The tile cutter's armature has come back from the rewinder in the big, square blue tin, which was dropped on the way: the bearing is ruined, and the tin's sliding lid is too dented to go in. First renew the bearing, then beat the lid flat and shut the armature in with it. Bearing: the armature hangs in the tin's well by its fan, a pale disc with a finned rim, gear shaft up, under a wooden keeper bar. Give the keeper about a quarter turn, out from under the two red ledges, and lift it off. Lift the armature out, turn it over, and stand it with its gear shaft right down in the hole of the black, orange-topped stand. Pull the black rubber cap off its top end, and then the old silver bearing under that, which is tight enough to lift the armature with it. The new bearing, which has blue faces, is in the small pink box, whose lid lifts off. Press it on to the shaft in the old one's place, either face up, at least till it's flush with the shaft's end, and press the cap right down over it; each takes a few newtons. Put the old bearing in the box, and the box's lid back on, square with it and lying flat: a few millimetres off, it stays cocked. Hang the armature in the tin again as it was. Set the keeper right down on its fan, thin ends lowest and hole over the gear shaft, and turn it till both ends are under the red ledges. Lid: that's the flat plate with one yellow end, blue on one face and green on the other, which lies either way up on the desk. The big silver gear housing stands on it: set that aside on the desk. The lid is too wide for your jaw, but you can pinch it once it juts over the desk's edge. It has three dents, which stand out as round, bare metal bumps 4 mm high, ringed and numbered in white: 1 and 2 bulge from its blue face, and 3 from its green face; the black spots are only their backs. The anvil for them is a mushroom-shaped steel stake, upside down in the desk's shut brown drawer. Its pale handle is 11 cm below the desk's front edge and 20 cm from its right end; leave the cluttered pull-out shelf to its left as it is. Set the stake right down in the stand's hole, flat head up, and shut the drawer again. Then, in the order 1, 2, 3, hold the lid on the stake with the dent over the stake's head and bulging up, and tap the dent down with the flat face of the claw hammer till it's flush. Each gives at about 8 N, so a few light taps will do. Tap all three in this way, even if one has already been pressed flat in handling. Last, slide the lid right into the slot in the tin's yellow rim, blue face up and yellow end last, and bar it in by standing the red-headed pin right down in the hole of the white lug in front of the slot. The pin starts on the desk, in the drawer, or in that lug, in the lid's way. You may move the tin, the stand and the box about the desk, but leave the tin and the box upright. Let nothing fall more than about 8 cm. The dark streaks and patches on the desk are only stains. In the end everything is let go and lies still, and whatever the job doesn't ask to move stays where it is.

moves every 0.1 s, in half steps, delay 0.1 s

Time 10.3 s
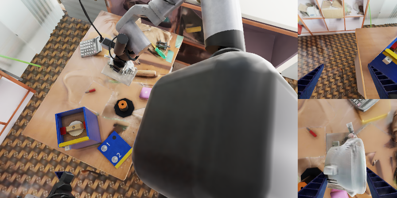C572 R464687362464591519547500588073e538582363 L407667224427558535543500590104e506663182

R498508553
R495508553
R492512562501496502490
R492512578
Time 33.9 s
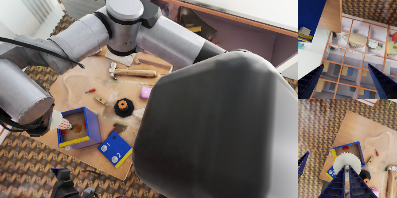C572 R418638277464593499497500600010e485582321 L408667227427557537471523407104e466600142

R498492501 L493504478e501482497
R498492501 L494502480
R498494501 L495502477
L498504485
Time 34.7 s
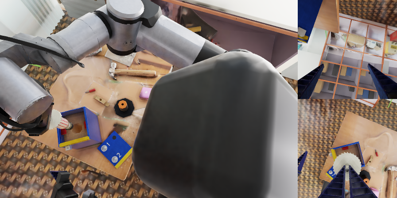C572 R418637278463593499497500600010e485581321 L407667224426558535473522406104e467598141

hold
L526496512501514509500
L555492524504526518500
L549506514503516508500
L548506512501516509500e504500495
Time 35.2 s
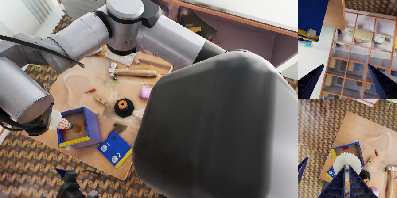C572 R418637278463593499497500600010e485581322 L414666227426551544461521410104e469599139

L559494522503526520500e507504493
L546504514502518511500
L545504512502516511500
Re503486501 L558494525504524518500
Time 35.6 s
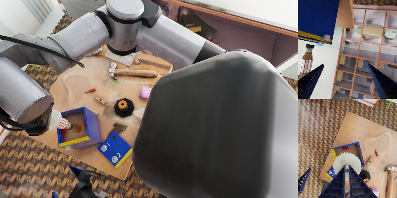C572 R418637278463593499497500600010e485581322 L423663232428539557445516418104e471600138

Re503484501 L543506513503516508500
R526500515501512502492 L535506511501514506500
R555502524500522500492 L542498518502518515500e499510503
R559502527502520499492 L547504518503518512500e499514503
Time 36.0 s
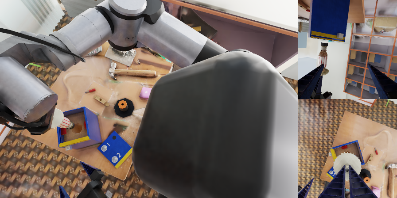C572 R424636281462593503508500600010e488579326 L434663236434530568431511428104e472603137

R560500524499520498492 L547502522503520512500
R565500525499524498492 L549502526504522514500
R563502525502522499492 L545506524505520511500
R561504523502522499492e527472528 L547508530505520511500
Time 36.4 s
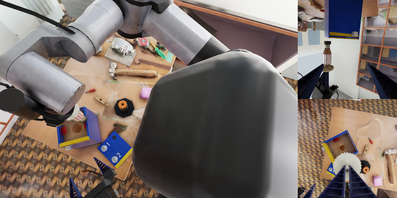C572 R435635286463593509523500597010e492577333 L442662241441522578421507439104e472607138

R565506525499524498492e532468529 L552510538506522513500
R556506526499520498492 L545510533506520510500
R550516520501520497492 L539514537507520507500e507538507
R550524520501524497492 L544516548507522507500e506546513
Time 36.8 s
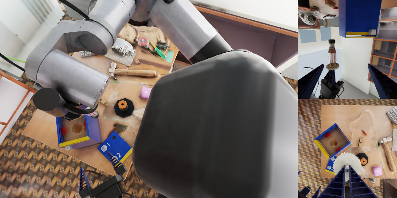C572 R447637291465592515542501591010e497573338 L453664250455513588411502454104e472615141

R550528520501522497492 L540514548507520507500
R545534519501522497492e515482509 L536516553509518506500
R542538514501522497492e512482504 L534518559509520504500
R540538515501522497492 L535520560509520504500
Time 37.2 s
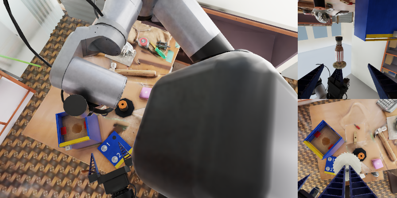C572 R456643294468592521556501583010e499572340 L461667262468505595405501468104e470623146

R528528511501514497492 L520514539505512504500
R528532511500516496492 L519516542504512502460
R533540512501522497492 L523518556504514502460e497538537
R537546514500522496492e500498500 L527518561504516502471e498540542
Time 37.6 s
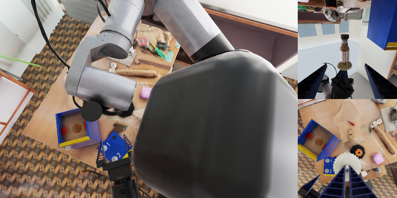C572 R460648296470592524566501575010e500573340 L466671271477502597403500477070e468629153

R528534511500514496492e502492499 L514514541503510501490
R524526511502512496492 L508512535503506501500
R522526510501514497492 L508510535503506501500
R523526507501512497492 L510508534
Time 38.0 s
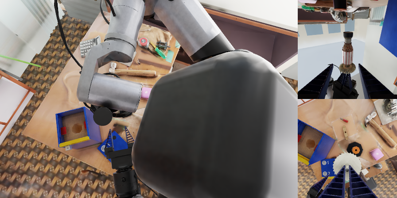C572 R464653297473592527573501568010e499573341 L469674280483500599401500483060e468635160

R520522506501510497492 L505508527500504500500
R519518507500508496492 L505506523
R517516508500506496492 L502504518501504502500
R516516507501506497492 L503502517
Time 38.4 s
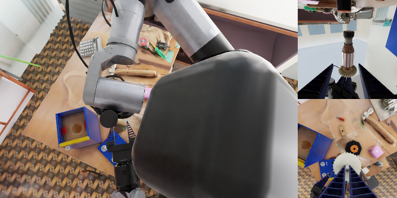C572 R466656298475593528576501565010e499574340 L469675283486500599401501486060e467637164

R513514506501506497492e500488496 L504502514
R513514506500506496492e501488494 L506504513500502500500
R513512506501506497492 L503504512
R513510506501506497492 L503502512
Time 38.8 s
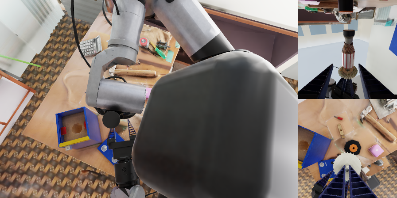C572 R467658298475593529578501562010e499573340 L470676286487500599401500487060e467638166

R510508505 L503500508
R510506505
R509506504
R508506505
R508506505
